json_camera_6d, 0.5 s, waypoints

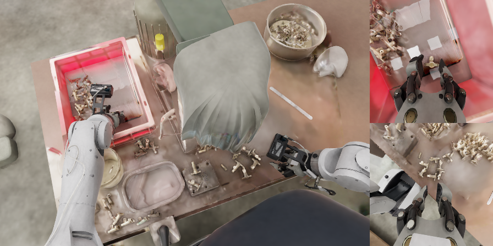R 283 119 827, -51 7 86, 47 -81 34, 23. L -253 -35 955, 2 -28 96, 100 2 -1, 36. Camera 937, 0 -38 -92
{"right": {"position": [0.283, 0.119, 0.827], "rotation": [-0.722, -0.579, -0.378, 0.472, -0.812, 0.344], "gripper": 0.023}, "left": {"position": [-0.253, -0.035, 0.955], "rotation": [0.018, -0.960, -0.278, 1.000, 0.022, -0.012], "gripper": 0.036}}

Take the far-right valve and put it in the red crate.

{"right": {"position": [0.283, 0.119, 0.827], "rotation": [-0.722, -0.579, -0.378, 0.472, -0.812, 0.344], "gripper": 0.021}, "left": {"position": [-0.253, -0.037, 0.970], "rotation": [0.016, -0.962, -0.274, 1.000, 0.020, -0.010], "gripper": 0.000}}
